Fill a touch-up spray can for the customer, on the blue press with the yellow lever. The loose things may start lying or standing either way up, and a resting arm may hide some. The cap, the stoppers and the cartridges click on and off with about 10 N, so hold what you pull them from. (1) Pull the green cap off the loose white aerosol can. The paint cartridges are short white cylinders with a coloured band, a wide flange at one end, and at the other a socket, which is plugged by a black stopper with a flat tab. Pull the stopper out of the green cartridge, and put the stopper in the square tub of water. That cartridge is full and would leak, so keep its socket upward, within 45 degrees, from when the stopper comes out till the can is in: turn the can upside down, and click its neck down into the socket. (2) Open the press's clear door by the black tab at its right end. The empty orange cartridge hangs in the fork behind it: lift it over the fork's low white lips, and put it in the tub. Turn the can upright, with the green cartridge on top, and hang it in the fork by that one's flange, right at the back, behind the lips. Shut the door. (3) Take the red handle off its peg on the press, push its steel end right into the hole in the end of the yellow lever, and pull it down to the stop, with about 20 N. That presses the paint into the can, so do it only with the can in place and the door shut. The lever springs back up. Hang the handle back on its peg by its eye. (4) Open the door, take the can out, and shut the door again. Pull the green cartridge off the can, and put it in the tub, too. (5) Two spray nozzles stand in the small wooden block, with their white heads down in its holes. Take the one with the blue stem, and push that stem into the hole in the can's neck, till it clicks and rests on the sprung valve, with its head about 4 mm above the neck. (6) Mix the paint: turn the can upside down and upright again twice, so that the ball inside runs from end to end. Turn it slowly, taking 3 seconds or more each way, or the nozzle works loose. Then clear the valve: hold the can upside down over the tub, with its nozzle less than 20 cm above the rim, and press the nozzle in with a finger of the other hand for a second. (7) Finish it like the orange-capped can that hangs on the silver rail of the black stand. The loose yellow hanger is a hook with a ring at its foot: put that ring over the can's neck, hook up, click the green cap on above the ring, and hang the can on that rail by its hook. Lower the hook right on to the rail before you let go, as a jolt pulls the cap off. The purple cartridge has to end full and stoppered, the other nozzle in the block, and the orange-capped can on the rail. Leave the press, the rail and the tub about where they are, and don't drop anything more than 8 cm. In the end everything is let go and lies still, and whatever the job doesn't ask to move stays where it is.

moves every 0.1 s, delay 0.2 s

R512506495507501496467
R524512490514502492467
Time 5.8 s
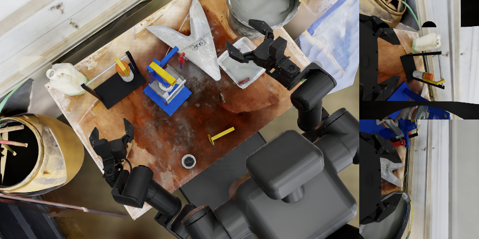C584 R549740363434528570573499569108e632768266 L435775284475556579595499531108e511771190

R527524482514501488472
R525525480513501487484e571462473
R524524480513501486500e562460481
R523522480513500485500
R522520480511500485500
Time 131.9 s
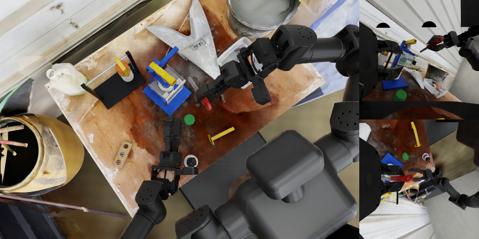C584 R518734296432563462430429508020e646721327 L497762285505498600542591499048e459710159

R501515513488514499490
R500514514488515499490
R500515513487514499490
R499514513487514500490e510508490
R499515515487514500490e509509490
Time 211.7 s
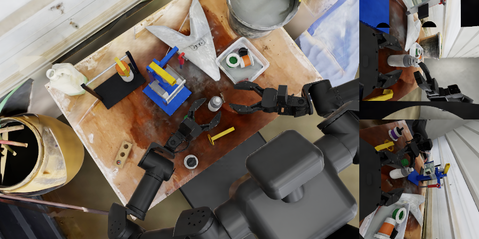C584 R552778309409537520527515595075e677705310 L538789302563532571575500433074e464742184

R505520480503503506500 L482480484503499498500
R501516481507503505500 L480478483504497496500
R500514482508503504500 L479482484503497497500
R500510487504502502500 L488488490
R494509498503501500500 L490489493502498498500
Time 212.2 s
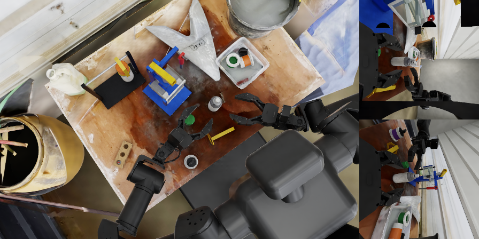C584 R554784300406520528531512594075e677724300 L528779293562528573576500435074e460731174

R490508505504500499500 L489487493503498497500
R488506508504500500500 L489490493502498497500
R490504507503500500500 L490492495502498498500
R492503505 L492494496502499498500
R494502504502500500500 L493496497
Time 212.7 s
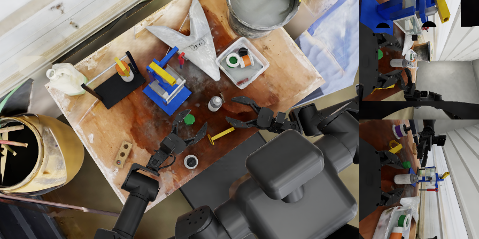C584 R551789298406517531532505594075e675732296 L522773289561522576578500437074e459725168

R495503504 L494497497501498499500
R495503504502500500500 L494496498
R494502504503500500500 L495496497
R494502504 L495495497501499499500
R497501503 L497496498e502501496
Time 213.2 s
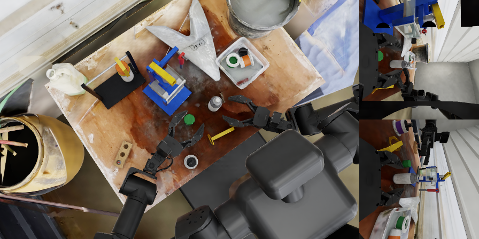C584 R547791300407516532532502595075e673735295 L518770287560519578579500439074e459723167

R499500502
hold
hold
hold
hold
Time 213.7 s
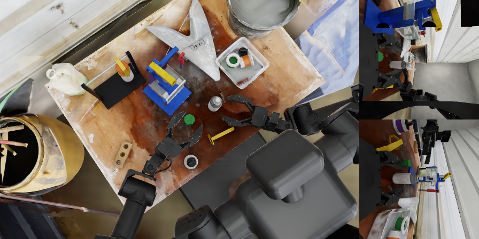C584 R546791300407516532532500595075e672736295 L517769286559517579580500440074e459722165

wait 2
R491502503
R483503505
R485500504
R488500504
R489502504
R489500504
R491500503
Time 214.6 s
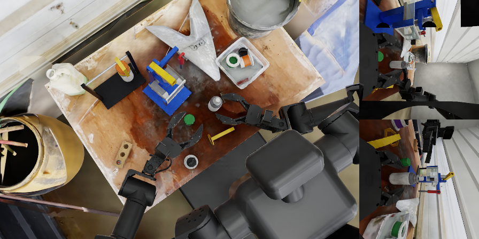C584 R540792302407516532532500595075e670739294 L517769286559517579580500440074e459722165

R493500502
R494501502
R493501502
R492500503
R494500502
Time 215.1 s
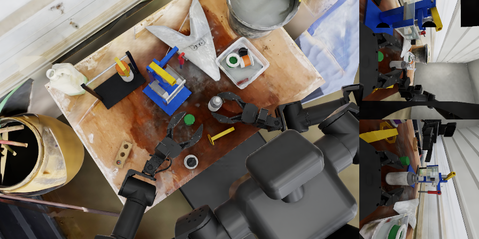C584 R537793304407516532532500595075e668742294 L517769286559517579580500440074e459722165

R497499501
hold
R499499500500500500460
R499499500500500500460
R499499500500500500460
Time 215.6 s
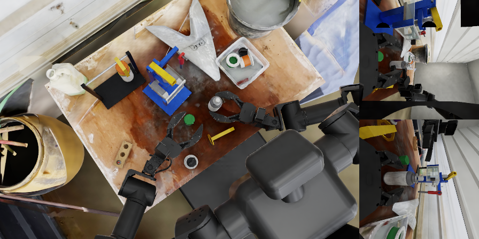C584 R535793304407516532532500595075e667743294 L517769286559517579580500440074e459722165

R500499500500500500460
R500499500500500500460
R500499500500500500460
hold
hold
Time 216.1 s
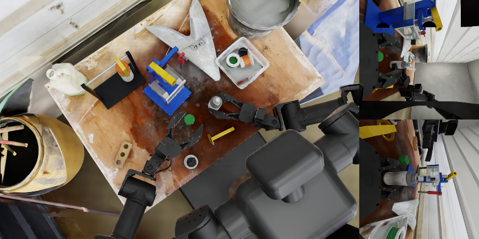C584 R534793304407516532532500595050e667742295 L517769286559517579580500440074e459722165

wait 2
R505485504507500498490
R511472509514499495490
R513471511517497494490
R513479512518497494490
R513484512518497494490
R512485512518498494490
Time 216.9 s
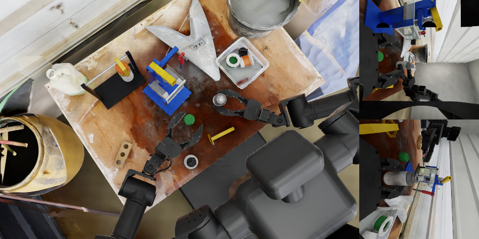C584 R539785308407517533530479593050e671733300 L517769286559517579580500440074e459722165

R511486512518498494490
R511486511518497494490
R511486511518497494490
R510487511518498494490
R510487510518498494490
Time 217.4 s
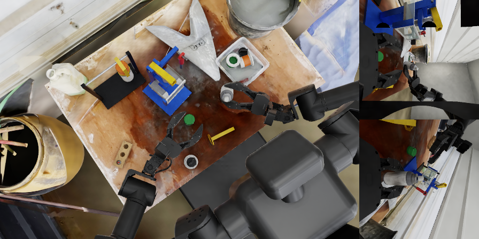C584 R546779314408517535521446582050e675721306 L517769286559517579580500440074e459722165

R509487510518498494490
R509487511518498495490
R509486510518498495490
R509487510518498494490
R508487509518498494490
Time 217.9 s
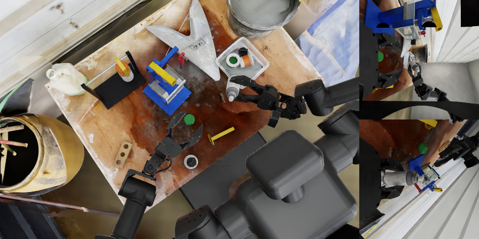C584 R550773319408515537512422562050e676711309 L517769286559517579580500440074e459722165

R508487510518499494490
R508487510518499494490
R508488508518498494490
R508490508518498493490
R508491508517499493490
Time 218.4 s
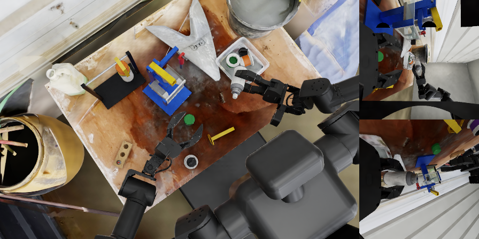C584 R555767325409513539501405532050e677702311 L517769286559517579580500440074e459722165

R508490507517499494490
R508490507517499494490
R508490508517499493490
R507490508518499493490
R506490507518500493490
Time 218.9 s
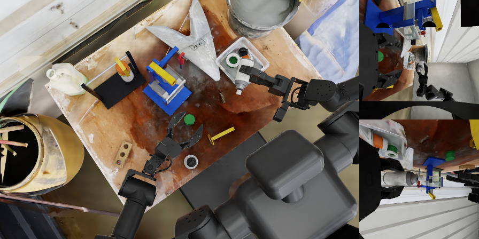C584 R559760331409510541487401496050e676695312 L517769286559517579580500440074e459722165

R507491507517500493490
R506490507517500494490
R506490508518500494490
R506491508517500493490
R507491509517501493490
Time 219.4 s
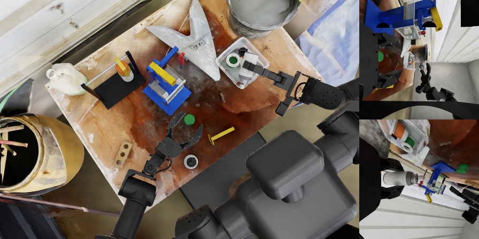C584 R562754335410506543476410463050e676691312 L517769286559517579580500440074e459722165

R506490509518501493490
R505491508518501493490
R505490508518501493490
R504489509518501494490
R504489509518501494490
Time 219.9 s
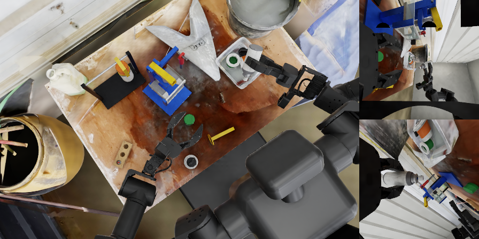C584 R564749339411503546466429439050e676689312 L517769286559517579580500440074e459722165

R503488510518502493490e495495504
R502487510518502493490e495494504
R501488508518501494490
R501488509518502494490
R500486510519502494490
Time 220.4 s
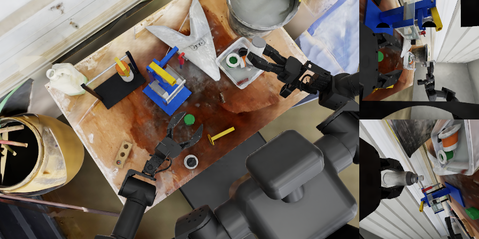C584 R565742344412498548457457421050e674687314 L517769286559517579580500440074e459722165

R499485509519502494490
R497486510518503494490
R496485509518503494490
R497490506511502497490
R499495503504500500490
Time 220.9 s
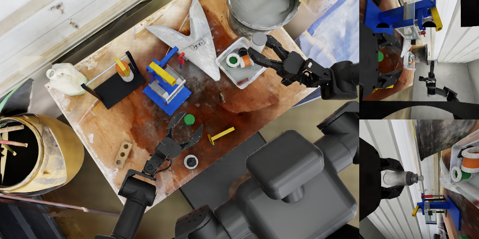C584 R565737348414493551450490414050e674685313 L517769286559517579580500440074e459722165

hold
hold
R499498499
R499498499
hold
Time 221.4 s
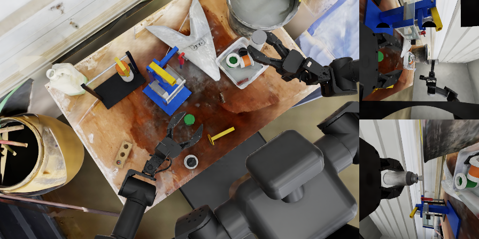C584 R565735349415490551449501414050e674684313 L517769286559517579580500440074e459722165

hold
R500499500495500503490
R500499500490499506490
R500501499484498510490
R501502499479498512490
R501503499478497512490
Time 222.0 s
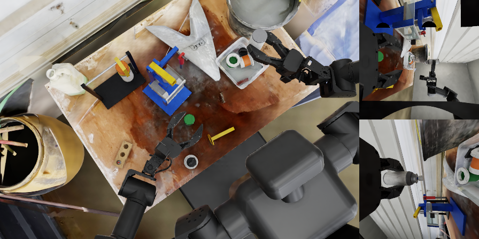C584 R564734349415489551450492414050e674685313 L517769286559517579580500440074e459722165

R500502498479497512490
R500502498479498512490
R500501497479498513490
R500500498479497513490
R500500498479497512490
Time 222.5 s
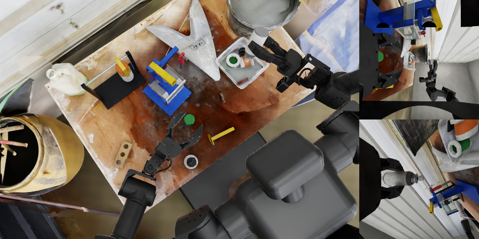C584 R564734350415490551462446425050e674687314 L517769286559517579580500440074e459722165

R499499498480497512490
R499498498480497513490
R499497499480497513490
R499496499481497512490
R499496499481497512490
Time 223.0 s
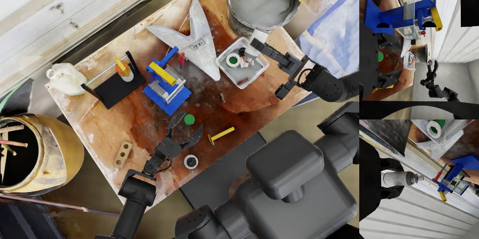C584 R565735350415490551479416449050e674683313 L517769286559517579580500440074e459722165

R499497500480497513490
R500497501480498513490
R501498501481498512490
R500499500481497512490
R501499502480497512490
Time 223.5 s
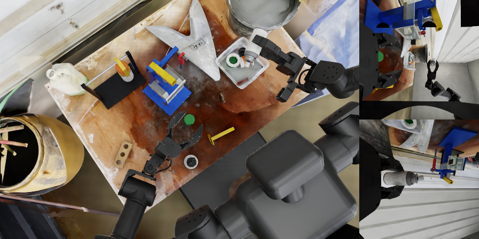C584 R564735349415490551503401485050e676679311 L517769286559517579580500440074e459722165

R502499502480498513490
R502499502480498513490
R501501501479497512490
R501500501480498512490
R501501501480498513490
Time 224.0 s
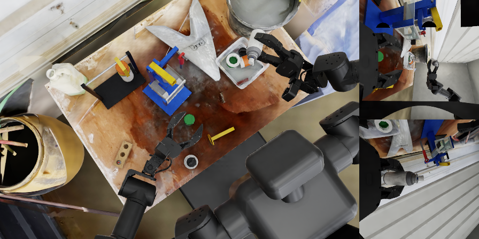C584 R564734349414490551527408527050e676679310 L517769286559517579580500440074e459722165

R501501500479498513490
R501501501479498512490
R501501500479497513490
R502502501479497513490
R502503501479498512490
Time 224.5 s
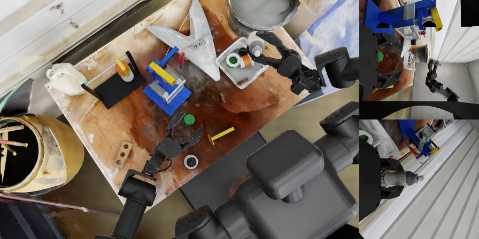C584 R564734349415489551544433560050e677683310 L517769286559517579580500440074e459722165

R502503500479498512490
R501503499479497512490
R501503500478498512490
R502502500478498513490
R502502499483498511490
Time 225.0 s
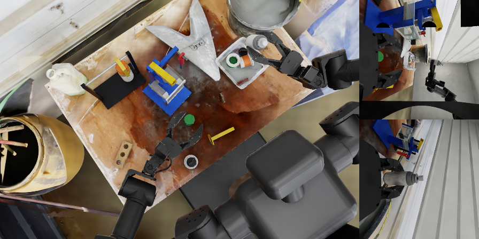C584 R564734349414489550551468580050e677689311 L517769286559517579580500440074e459722165

R502503500487499508490
R501503499497500501490
R501502499507501495490
R501500500515502490490
R501497501520503488490
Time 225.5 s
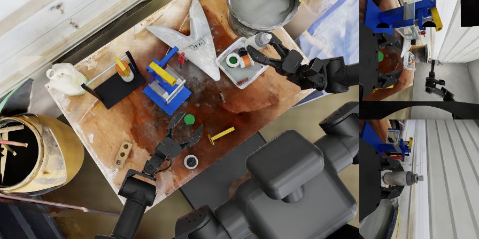C584 R564735349415490551552494585050e677693311 L517769286559517579580500440074e459722165

R500496501521502488490
R500497501521502488490
R500497501521503488490
R500497500520502488490
R500497500520502489490
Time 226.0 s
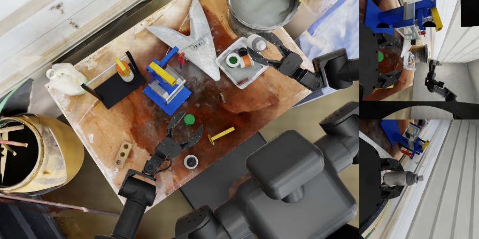C584 R564735349415490551549453573050e677687311 L517769286559517579580500440074e459722165

R500498500521503488490
R500498499521502488490
R500497499520502488490
R500498501520503488490e496487502
R500497499520502488490e495489502
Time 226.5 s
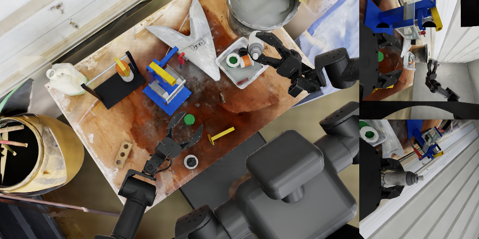C584 R564735349415490551538421549050e677682310 L517769286559517579580500440074e459722165

R500500498520502488490
R500500498520502488490
R500501498520502488490
R500501498520503488490
R500501499519503487490
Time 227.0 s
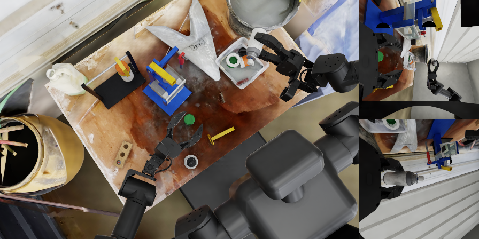C584 R564734350415489551517402508050e675678311 L517769286559517579580500440074e459722165

R500501497519502488490
R501501498520502488490
R500503498519503488490
R500502498519503488490
R500503498519502488490
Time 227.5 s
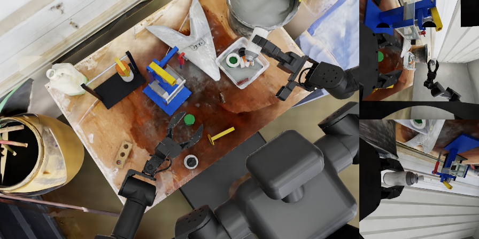C584 R564734350415489551494405469050e674679312 L517769286559517579580500440074e459722165

R501504498519502487490
R502505499519503487490
R502505499519503487490
R502505499519503487490
R502505499520502487490
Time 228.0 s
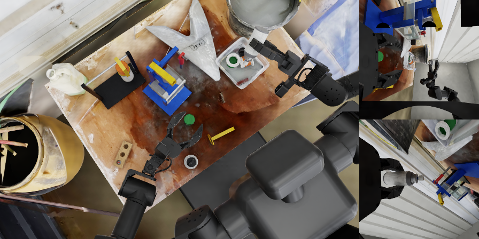C584 R564733349415489551474425439050e673683315 L517769286559517579580500440074e459722165

R502505500520502488490
R502504502520503488490
R501502501521503487490
R501500501521502487490
R501500502521502487490
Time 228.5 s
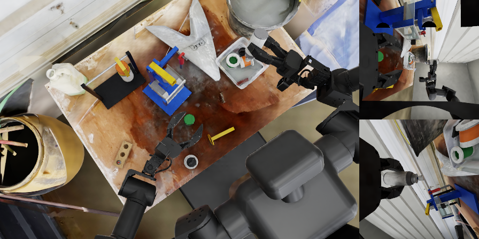C584 R564734349415490551455464418050e672686316 L517769286559517579580500440074e459722165

R501501502518502489490
R500499502514501492490
R500500501507501496490
hold
hold
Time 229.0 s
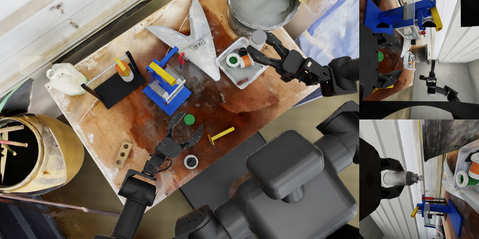C584 R564734349415489551449499414050e672683316 L517769286559517579580500440074e459722165

hold
hold
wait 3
Le494493509
Le488486516
Le490486514
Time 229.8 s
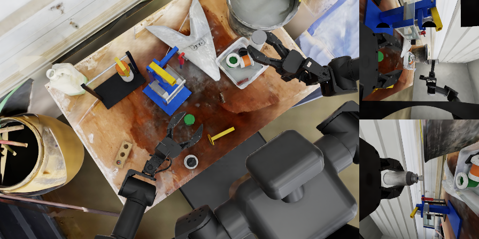C584 R564734349415489551449500414050e672683315 L518769286559517579580500440074e459722166

hold
hold
hold
L498499501
hold
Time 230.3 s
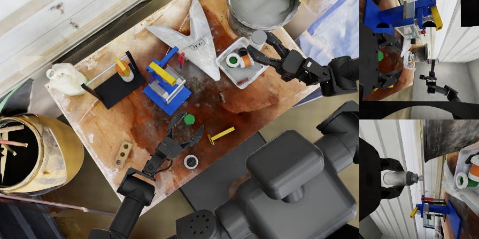C584 R564734349415489551449500414050e672683315 L518769286560517578580500439074e456718170

hold
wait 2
R500500500493499504490
R500500500486498508490
R501501499483498510490
R501501499483498510490
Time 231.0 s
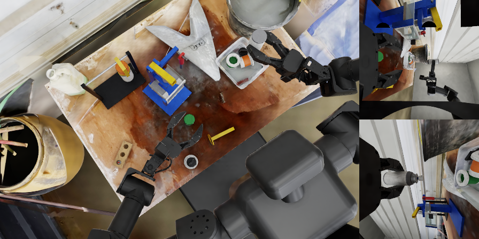C584 R564734349415489551449496414050e672683315 L517769286559517579580500440074e456718170

R500501499483498510490
R500500499483498510490
R500500499484498510490
R500500499484498510490
R500499499484498510490
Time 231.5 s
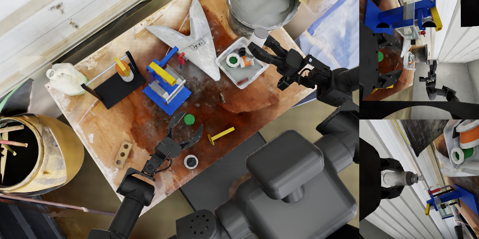C584 R564734350415490551457460419050e672686316 L517769286559517579580500440074e456718170

R499498498484498510490
R499499498483498510490
R499497498484498510490
R499496499485498510490
R498496500485497510490
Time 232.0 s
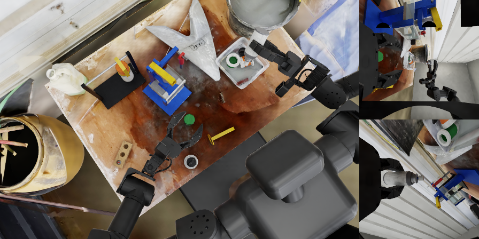C584 R565735349415490552471428438050e672684316 L517769286559517579580500440074e456718170

R498496500485497510490
R499495500485498511490
R499496500485498511490
R499496501485498510490
R500496501485498510490
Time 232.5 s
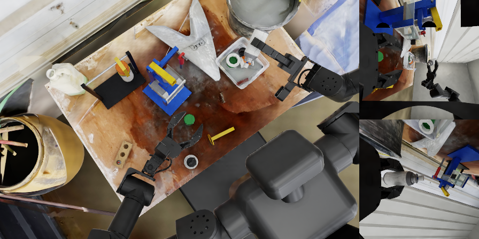C584 R564735349415490551488408462050e673680313 L517769286559517579580500440074e456718170

R501497501485498510490
R501498502485498510490
R501498502485498510490
R501498502485498510490
R501498502484498509490
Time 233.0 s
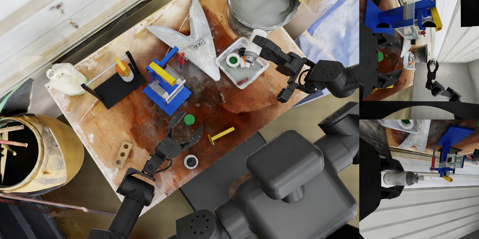C584 R564735349415490551506401489050e674678312 L517769286559517579580500440074e456718170

R501498502484498509490
R501498502485498510490
R501499502485498510490
R501500502484499510490
R501499502484499510490
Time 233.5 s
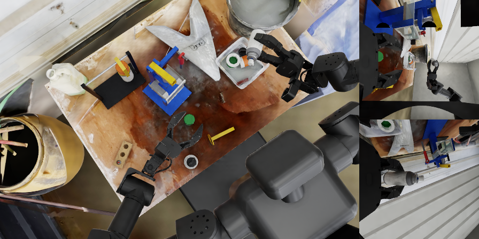C584 R564734349414490551525406523050e675677311 L517769286559517579580500440074e456718170

R501499502484498510490
R502500502484498510490
R502501502484499510490
R501501502484499510490
R501501501484498510490
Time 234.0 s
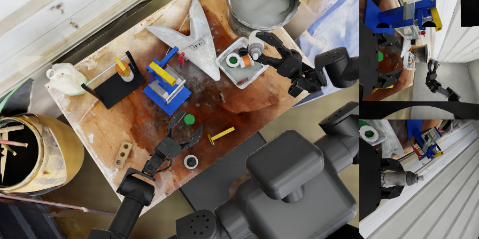C584 R564734349414490551539423551050e676680311 L517769286559517579580500440074e456718170

R501501501483498510490
R501502502483499510490
R501502501484499510490
R502502500483498510490
R502502501483498510490
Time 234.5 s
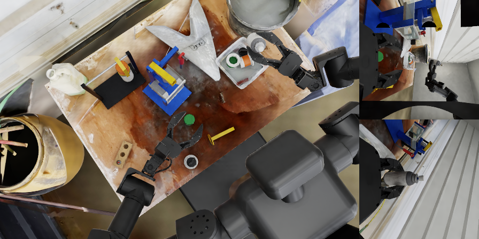C584 R564734349415489551549450572050e676686312 L517769286559517579580500440074e456718170

R502502501484499510490
R501502501483498510490
R501502500483498510490
R502502501486499508490
R501502500488499507490
